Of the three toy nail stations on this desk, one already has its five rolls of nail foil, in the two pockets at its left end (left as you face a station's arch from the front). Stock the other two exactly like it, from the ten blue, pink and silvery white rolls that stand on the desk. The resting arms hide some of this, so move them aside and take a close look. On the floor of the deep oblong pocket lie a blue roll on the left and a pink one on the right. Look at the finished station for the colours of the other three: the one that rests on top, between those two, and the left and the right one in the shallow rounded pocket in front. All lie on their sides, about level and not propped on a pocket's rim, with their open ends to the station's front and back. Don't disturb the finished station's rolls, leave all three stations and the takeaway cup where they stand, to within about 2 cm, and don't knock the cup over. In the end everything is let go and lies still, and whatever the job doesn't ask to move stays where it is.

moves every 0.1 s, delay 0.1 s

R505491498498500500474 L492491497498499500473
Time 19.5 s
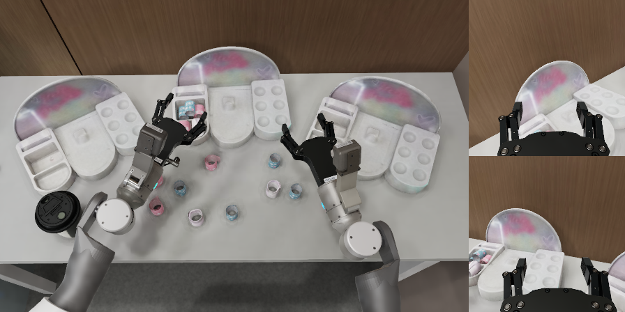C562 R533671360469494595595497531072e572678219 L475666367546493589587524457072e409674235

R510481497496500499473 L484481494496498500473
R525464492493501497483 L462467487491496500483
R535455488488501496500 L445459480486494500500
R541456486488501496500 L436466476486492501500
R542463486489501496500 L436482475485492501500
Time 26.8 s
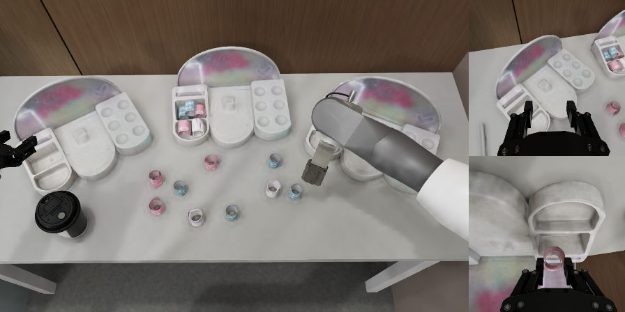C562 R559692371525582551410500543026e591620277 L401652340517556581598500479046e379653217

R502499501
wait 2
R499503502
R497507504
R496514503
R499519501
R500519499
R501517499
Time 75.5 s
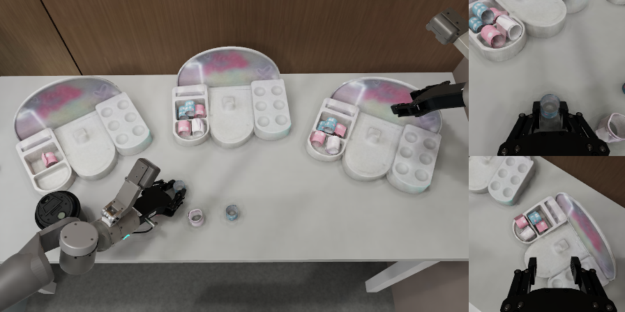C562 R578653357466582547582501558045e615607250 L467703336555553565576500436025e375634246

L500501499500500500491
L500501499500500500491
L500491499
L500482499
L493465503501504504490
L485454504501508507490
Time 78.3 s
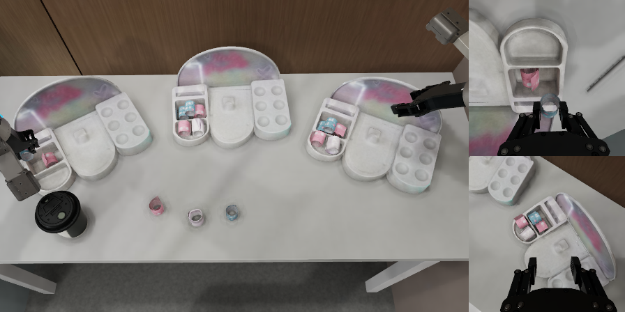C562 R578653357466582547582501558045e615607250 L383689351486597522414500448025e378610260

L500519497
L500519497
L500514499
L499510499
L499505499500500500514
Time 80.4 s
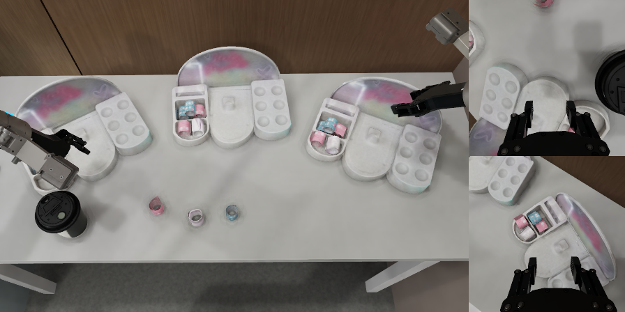C562 R578653357466582547582501558045e615607250 L422678339537592515444535425045e374608254

L567502476487484475500
L568502477487482477500
L567503476485481479500
L569513475484480479500
L568525475484479480500
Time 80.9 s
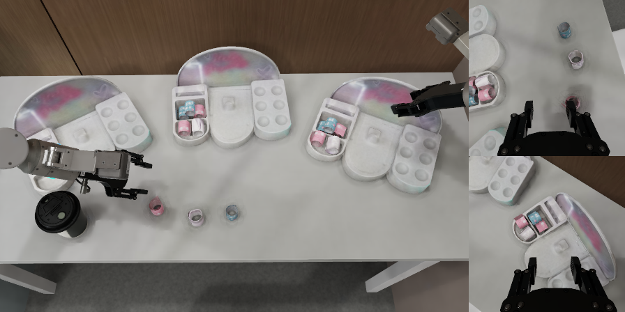C562 R578653357466582547582501558045e615607250 L458678329569571515491529405045e373613251

L567535472483478482500
L568540472483477483500
L549531477488485488500
L530520482492492493500e507524502
L513507494497496496500e503514498
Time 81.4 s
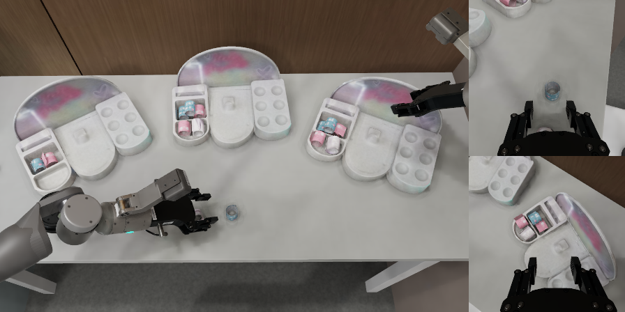C562 R578653357466582547582501558045e615607250 L487693319579554528532502405045e376625254

L506502496
hold
hold
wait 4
L506507502
L511515504
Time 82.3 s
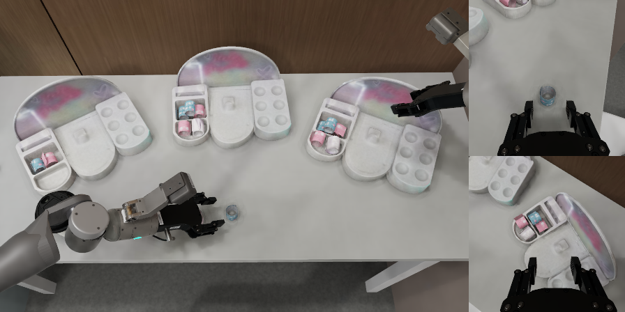C562 R578653357466582547582501558045e615607250 L490694318580553529534500406045e377629254

L514520504
L514522505
L511517503500500501490
L507512502500500501490
L503506501499500500474
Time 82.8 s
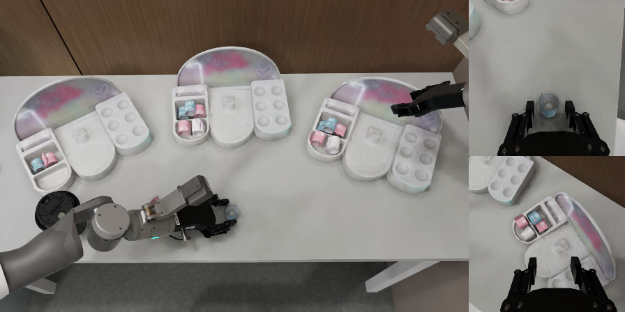C562 R578653357466582547582501558045e615607250 L496703320580553529534500406039e382634259

L500503500499499500479
L499501500500499500488
L500501499500500500490
L499501499500500500491
L499501500500500500491
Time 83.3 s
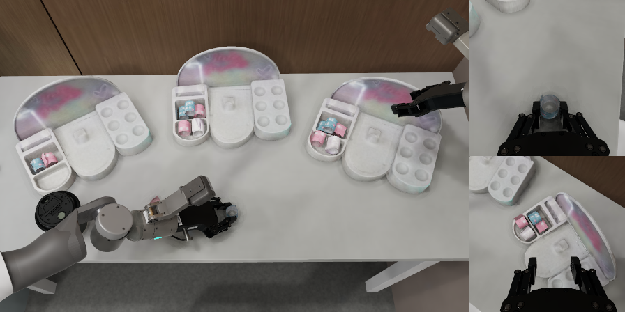C562 R578653357466582547582501558045e615607250 L497703321580553529534500406026e383634260

L499491500
L499481500
L491465504501503503490
L483455506503505506490
L460456516507511513490
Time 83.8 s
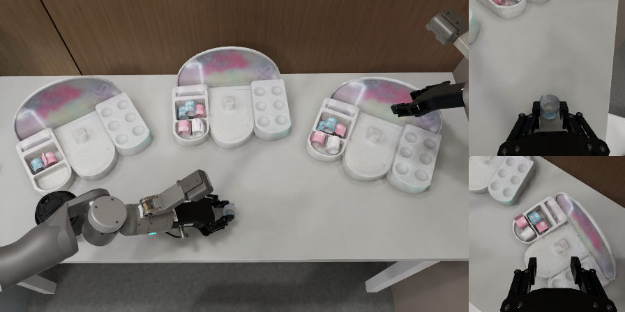C562 R578653357466582547582501558045e615607250 L494695320579556526531500405026e381629259

L441464519508518519490
L428478528510518522490
L428491527510518523490e497481500
L428498524509519523490e501487503
L430496524509519522490
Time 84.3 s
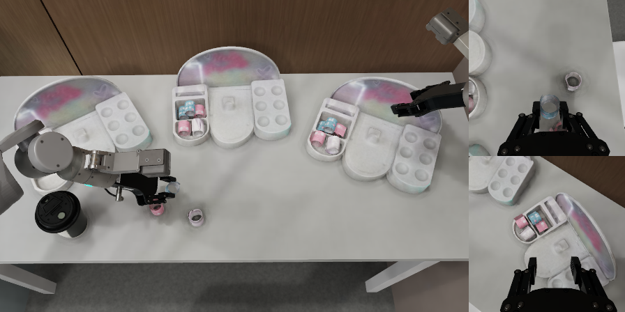C562 R578653357466582547582501558045e615607250 L463685328560579511492519402026e377615258

L431496525509519522490
L431497523509519522490
L431498523508519522490
L431498522508519522490
L431501522509519523490
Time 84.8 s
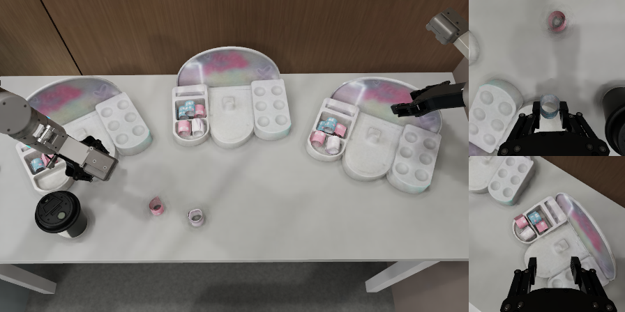C562 R578653357466582547582501558045e615607250 L426685339526596508447521418025e378609261

L431504521508519523490
L434507519507520522490e502488502
L435507519508519521490e500490499
L452504513505513515490
L473503506502507508490
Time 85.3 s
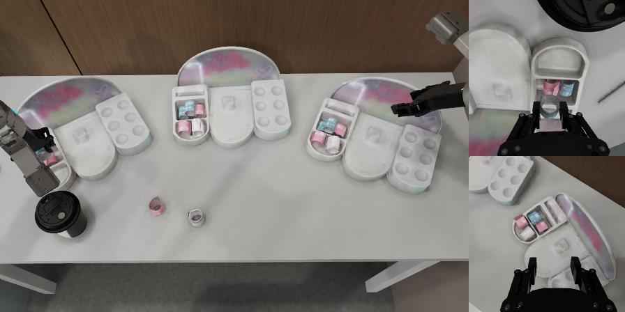C562 R578653357466582547582501558045e615607250 L391688350490597520417503445025e379605262

L489501504502503503490
L498501500
hold
hold
hold
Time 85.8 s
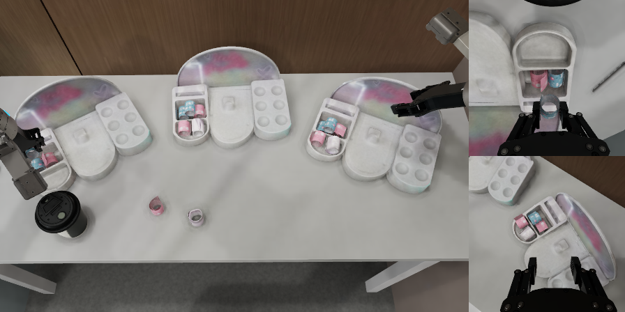C562 R578653357466582547582501558045e615607250 L386688351487597522414500449025e379605261

L500507500
L500514499
L500518497
L501518498
L501513499
L500508499
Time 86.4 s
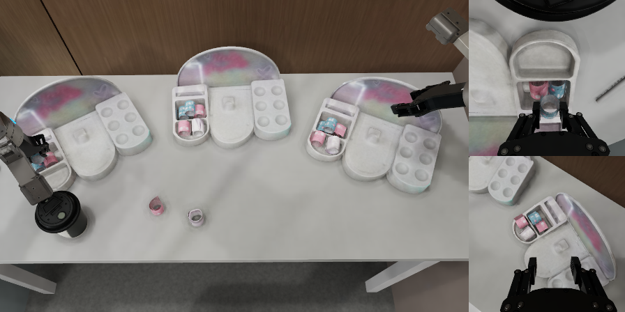C562 R578653357466582547582501558045e615607250 L386694351487596523414500449025e379607261

L500503500500500500514
L500501500500500500505
hold
hold
hold
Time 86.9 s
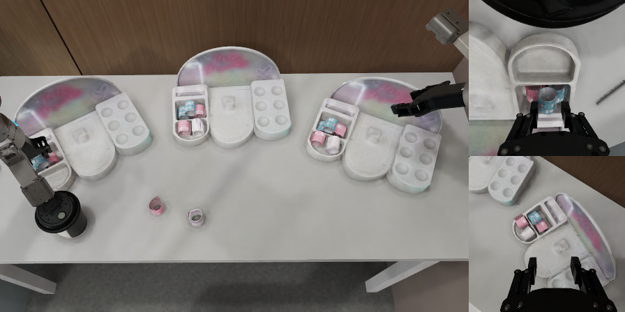C562 R578653357466582547582501558045e615607250 L386696351487596523414500449031e379607262

hold
L500491500
L500481500
L500464501
L500454502
L504454502501498498515
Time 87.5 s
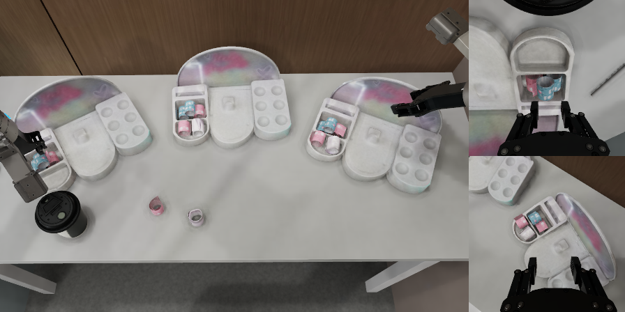C562 R578653357466582547582501558045e615607250 L386687350487597521414499448030e378605260

L508459499501497496515
L529476489500488485509
L548490480500479474500e489495482
L557497474498476469500e486499476
L559498471497474468500
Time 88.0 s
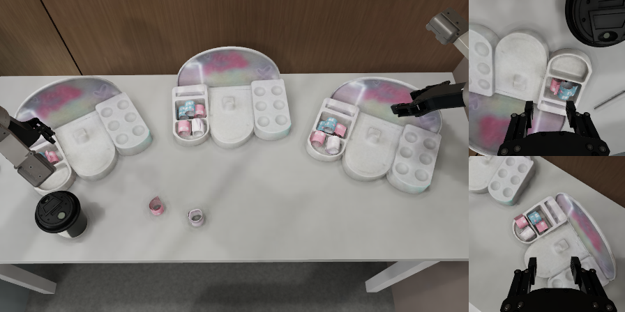C562 R578653357466582547582501558045e615607250 L402674344510597520432522430044e375601254

L561499470495473468500
L562499468493473468500
L562503468492472469500
L562506468492471470500
L562521466491470471500
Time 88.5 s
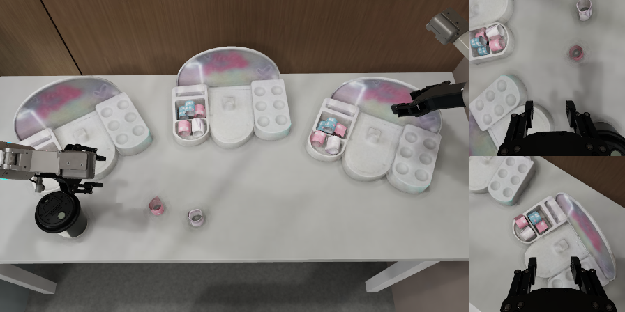C562 R578653357466582547582501558045e615607250 L436674330553579530498536407044e368606240

L563535465489470471500
L562545462488470473500
L561546463489469474500
L547534469491479481500
L531525475493488489500e506521514
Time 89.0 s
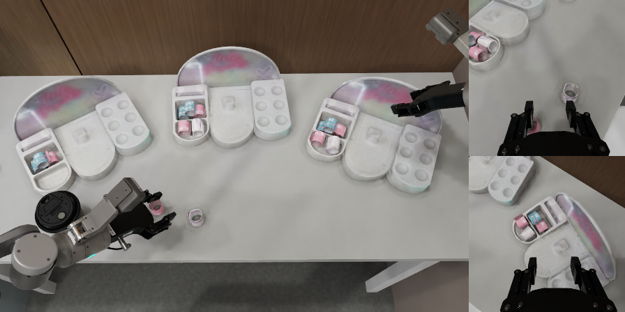C562 R578653357466582547582501558045e615607249 L466689317563555555561508421044e367613237

L514510489497495495500e503513505
L506503494
hold
hold
hold
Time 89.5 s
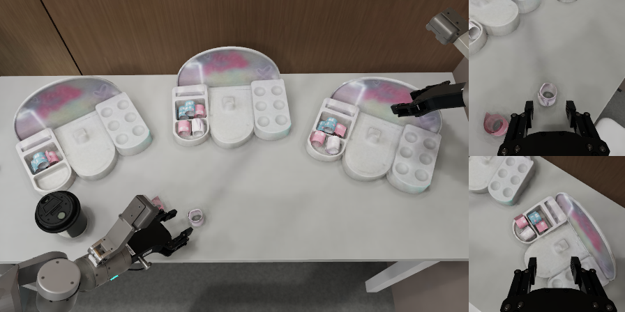C562 R578653357466582547582501558045e615607249 L471693313563553557567500426044e369619241

L505506505
L510514509
L512519509
L512520509
L509517507500500500491
L506512505500500500491
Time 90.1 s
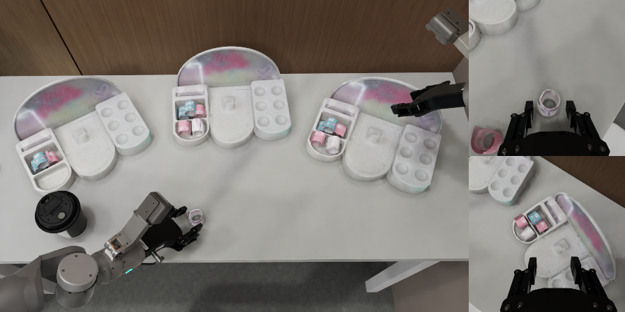C562 R578653357466582547582501558045e615607249 L476701317563553557567500426043e372623248

L502506502500500501474
L501502500500500500479
L500501499500500500486
L500501499500500500486
L500501499499500500486
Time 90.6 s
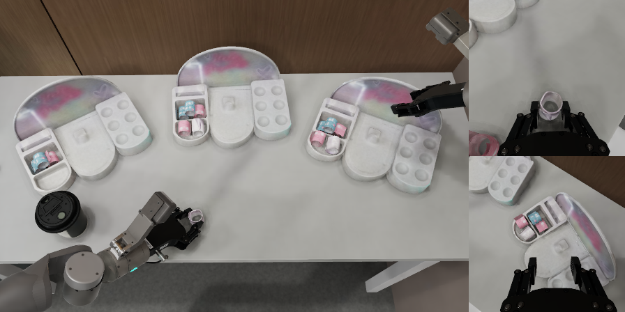C562 R578653357466582547582501558045e615607249 L477703318563552557567500426030e373624250

L500491499
L500481499
L501463502
L501452502
L494446505503504503490
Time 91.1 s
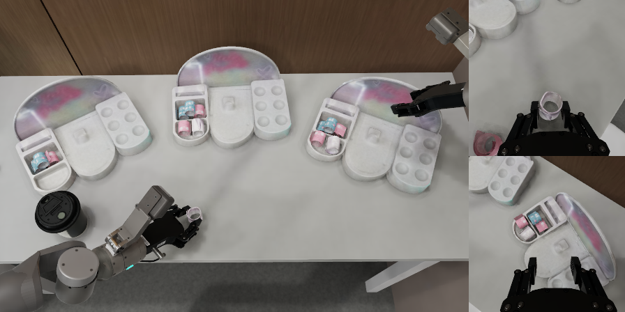C562 R578653357466582547582501558045e615607249 L477694317563554556567499426030e371620247

L487447506503508507490
L467456515505517517490
L452466520506526525490
L439480529507527528490
L440490528507528528490
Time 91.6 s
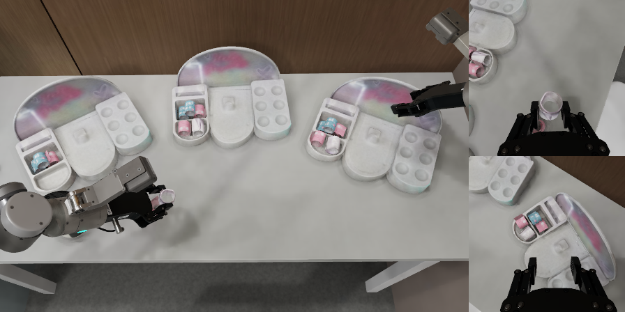C562 R578653357466582547582501558045e615607249 L462676320560570538536518409030e368610240

L441495526505528528490e506494518
L442496524505529528490e509495522
L444497524505529527490
L444499523505529528490
L443510523505529528490
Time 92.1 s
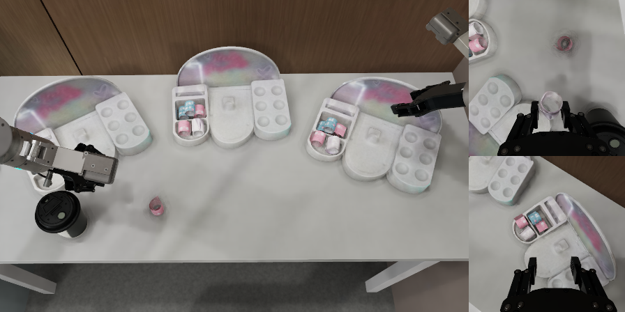C562 R578653357466582547582501558045e615607249 L430675332531593519468529410030e371606249

L443522522504529528490
L444532519504528528490
L446537518504528528490
L464530510501520519490e507497511
L480519504499511510490e505495507
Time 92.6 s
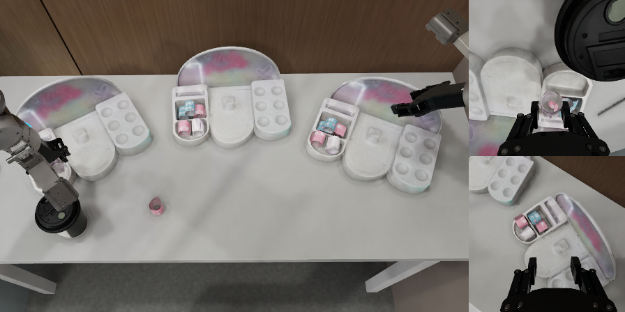C562 R578653357466582547582501558045e615607249 L402688342492597521418506443030e376604257

L490505504501505505490
L498501501
hold
hold
hold
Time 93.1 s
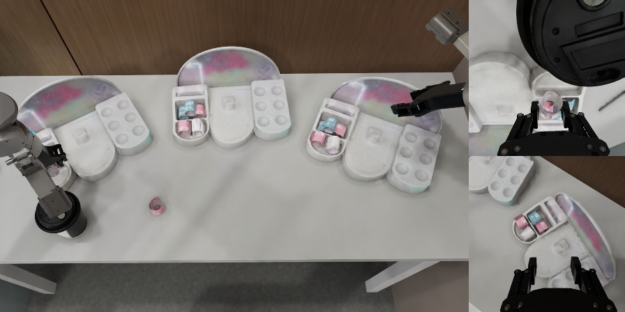C562 R578653357466582547582501558045e615607249 L398691343487597522414500449030e377603259

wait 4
L500506500
L500514500
L500518499
L500518498
L500513499
L500509499
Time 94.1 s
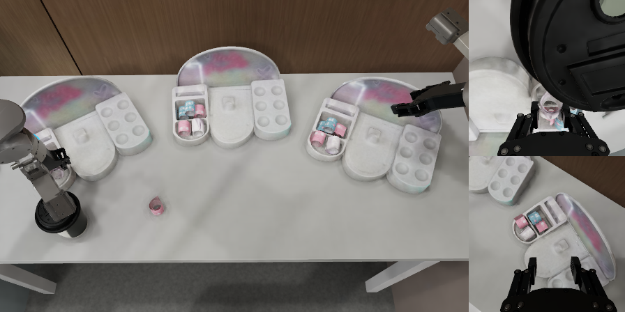C562 R578653357466582547582501558045e615607249 L398697344487596523414501449030e378605259

L501505500499500500514
L500503499499500500505
hold
L500501499
hold
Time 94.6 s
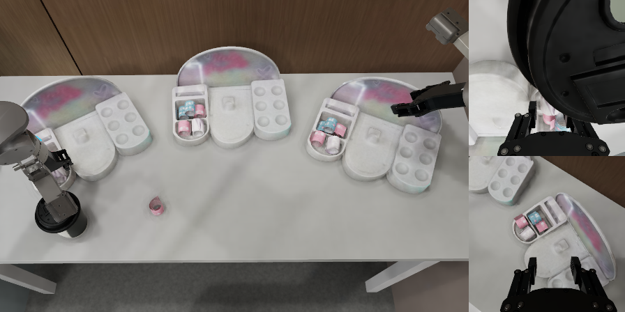C562 R578653357466582547582501558045e615607249 L398698344487597523414500449035e378605260

hold
L501501499
L501501499
L500501499
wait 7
L500490500
L500481500
L501464502
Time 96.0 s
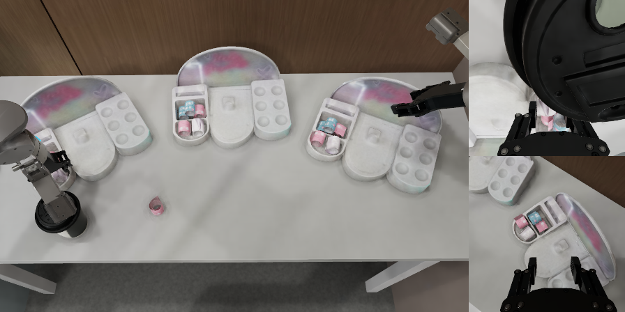C562 R578653357466582547582501558045e615607249 L398697343487597521414499449035e378604260

L501453502
L503450503502498498511
L505452502502496497511
L516469496502486488507
L526485491502476479500e493492486
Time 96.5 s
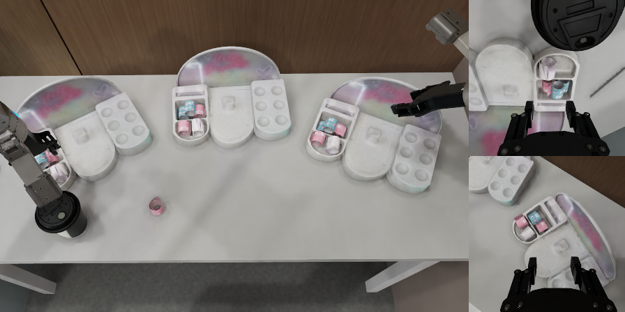C562 R578653357466582547582501558045e615607249 L400676342491597520418504443044e376599255

L529496485500472476500e490496481
L530497485500470475500
L531498484500469473500
L532498484500469473500
L532500483500469474500
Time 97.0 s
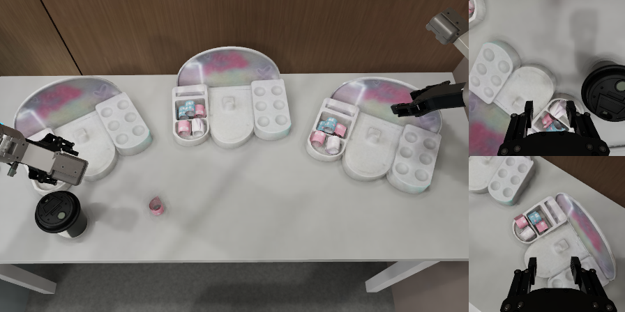C562 R578653357466582547582501558045e615607249 L417674335525593525470532410045e370601244

L533500482500470474500
L533504481499470473500
L532508481499470473500
L531523479499470474500
L532537478499470474500
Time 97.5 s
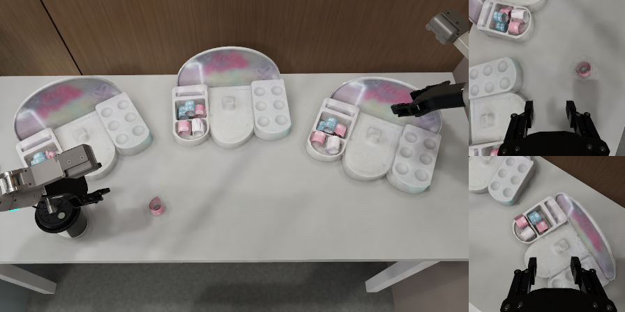C562 R578653357466582547582501558045e615607249 L435675328548573549541530414045e365608228

L533546476497470474500
L532547475496471474500
L524536479497481482500
L516526484497490490500
L508511493499496496500
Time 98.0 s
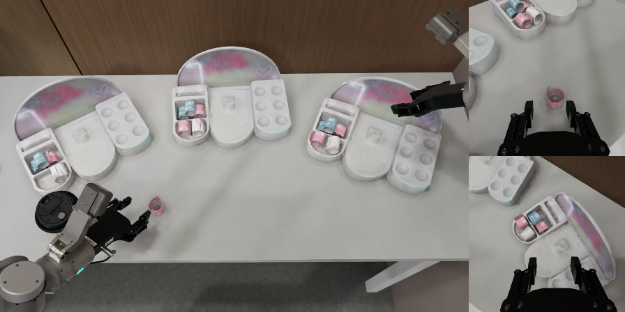C562 R578653357466582547582501558045e615607249 L449692320546553571583502444045e365612230

L503505496
hold
hold
L503508504
L507516509
L509521510
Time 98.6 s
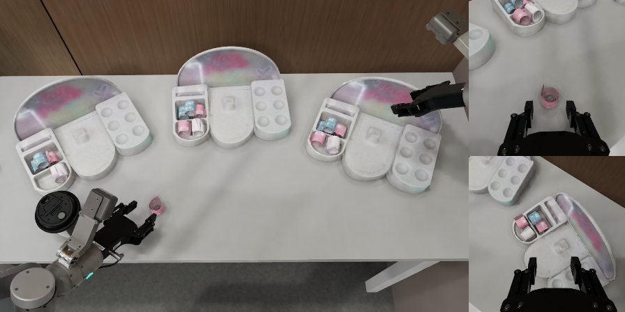C562 R578653357466582547582501558045e615607249 L451696320546553572584500446045e367613235

L509521511
L506516509499500500491
L504511506499500500491
L502505504500500500474
L501501501501500500478
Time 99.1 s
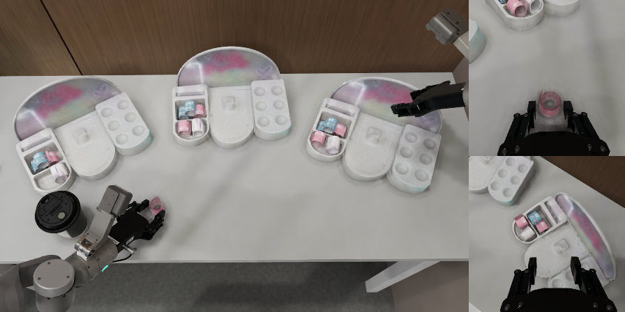C562 R578653357466582547582501558045e615607249 L454704324546553571584500446033e370617245

L500500501501500500487
L500500500500500500489
L500500500500500500489
L500500500500500500489
L500489500
L500479500
L500461502
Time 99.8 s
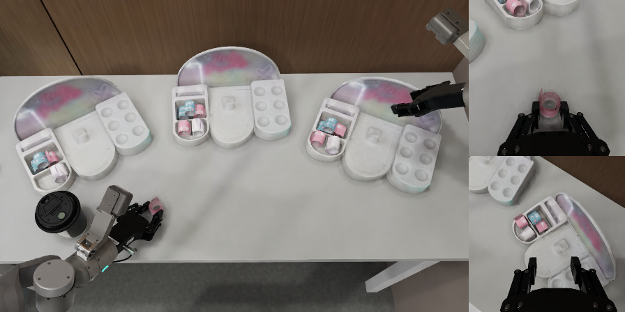C562 R578653357466582547582501558045e615607249 L454702324546554571584500446027e369616243

L500451502
L500445504
L500444504502501501490
L487444506503510509490
L475444509504519516490
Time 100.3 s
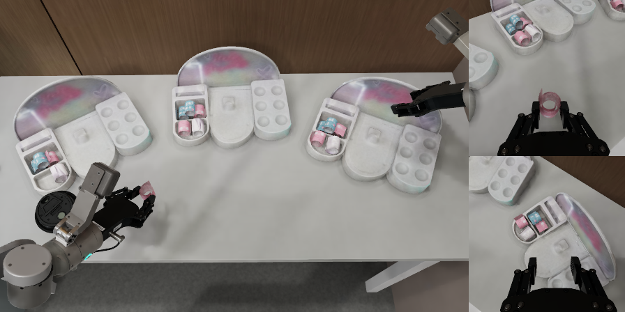C562 R578653357466582547582501558045e615607249 L454679323547556568581502442027e366610232

L460454516506523522490
L455465519507527526490
L452481518506528527490
L453490517505528526490
L455496515504528526490
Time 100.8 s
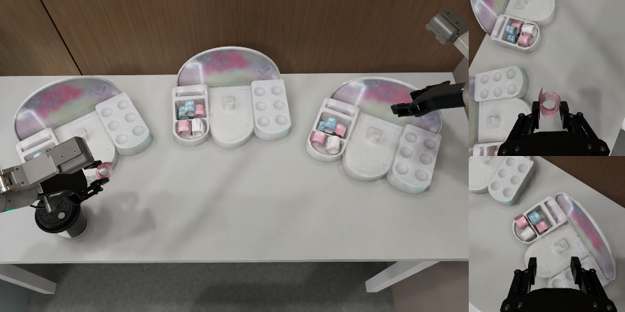C562 R578653357466582547582501558045e615607249 L434665328548574548534535413027e365607225

L455496515505528527490
L456506515505529527490
L457515515504529526490e505501523
L456530512503529527490e506504522
L458541511503529526490
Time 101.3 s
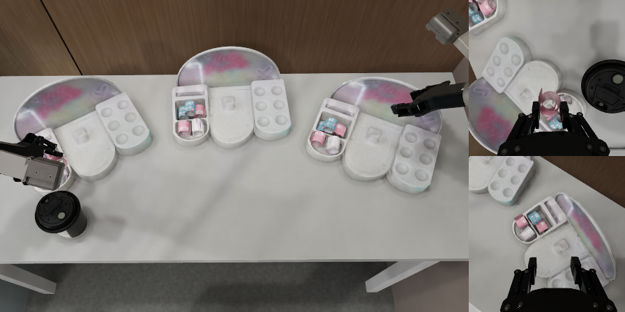C562 R578653357466582547582501558045e615607249 L410669335527590533462541417027e367605237

L459544510502529526490
L460543509502528526490
L473531506502519517490
L485520502500511509490
L493508501500505504490
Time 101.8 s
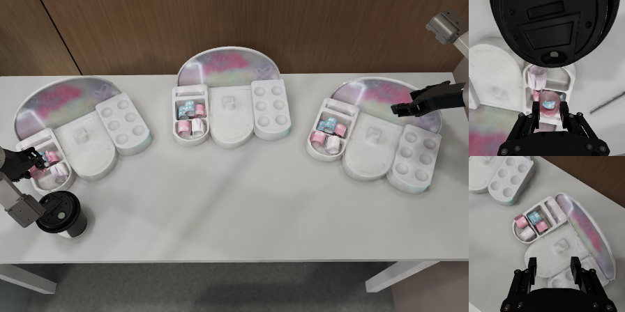C562 R578653357466582547582501558045e615607249 L391688340502595531417519447027e369606244

L500503500
hold
hold
L500507499
L500515499
L500518498
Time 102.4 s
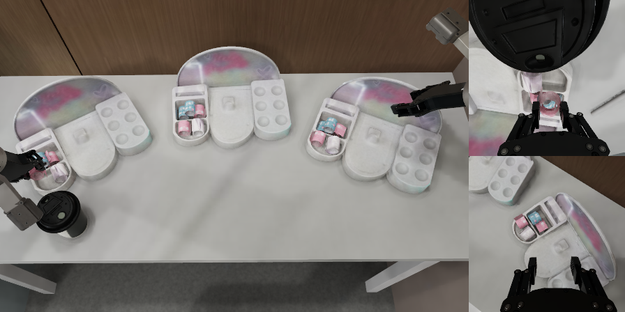C562 R578653357466582547582501558045e615607249 L390691340501595531416518449027e370607245

L500517499
L500512500
L499508499
L500504500500499500514
L500501500500499500505
